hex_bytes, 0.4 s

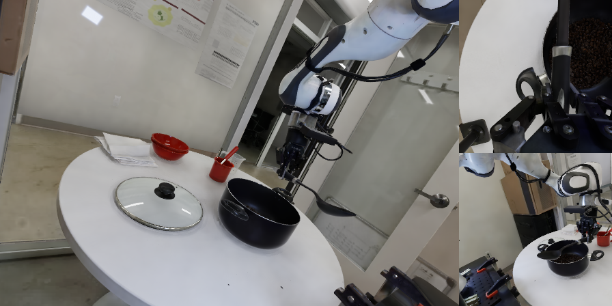R 292 196 768, 11 97 -21, -92 2 -39, 28. Camera 369, 11 24 96, 92 -40 0

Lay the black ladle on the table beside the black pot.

8865CE81C79580EA23FF1
